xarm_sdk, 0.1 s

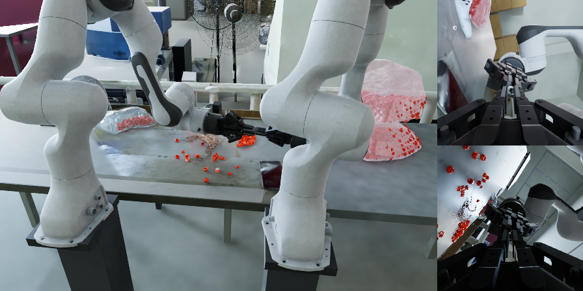R 299 -204 148, 27 96 0, -55 16 82, 6. L 305 -164 147, -27 -96 0, -17 4 98, 9. Camera -701 -175 666, 86 10 -50, 12 -99 0
right.set_servo_cartesian([298.5, -203.9, 148.0, 90.1, 35.0, 164.4])
right.set_gripper_position(58)
left.set_servo_cartesian([305.2, -164.3, 146.9, 90.1, -10.0, -15.4])
left.set_gripper_position(88)

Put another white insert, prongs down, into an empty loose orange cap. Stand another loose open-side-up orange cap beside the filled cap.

right.set_servo_cartesian([298.5, -202.4, 147.6, 90.1, 35.0, 164.4])
right.set_gripper_position(356)
left.set_servo_cartesian([304.5, -166.3, 148.0, 90.1, -10.0, -15.4])
left.set_gripper_position(0)
